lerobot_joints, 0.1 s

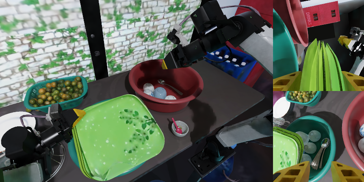R joints 9 68 93 -72 -23 9, 260 -200 364, 56 50 -67, 30 -87 -39, 25. L joints -5 85 26 71 73 -92, 283 128 238, 21 -98 6, -17 2 99, 46. Camera -87 117 651, 65 -36 -67, -48 -88 0
{"right_j1.pos": 9.3, "right_j2.pos": 68.1, "right_j3.pos": 92.7, "right_j4.pos": -71.5, "right_j5.pos": -23.0, "right_j6.pos": 9.0, "right_grip.pos": 27, "left_j1.pos": -4.5, "left_j2.pos": 85.3, "left_j3.pos": 26.4, "left_j4.pos": 70.8, "left_j5.pos": 72.9, "left_j6.pos": -92.4, "left_grip.pos": 49}

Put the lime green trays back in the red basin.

{"right_j1.pos": 8.6, "right_j2.pos": 78.4, "right_j3.pos": 96.6, "right_j4.pos": -66.6, "right_j5.pos": -48.2, "right_j6.pos": 15.9, "right_grip.pos": 28, "left_j1.pos": -4.5, "left_j2.pos": 85.3, "left_j3.pos": 26.4, "left_j4.pos": 70.8, "left_j5.pos": 72.9, "left_j6.pos": -92.4, "left_grip.pos": 2}
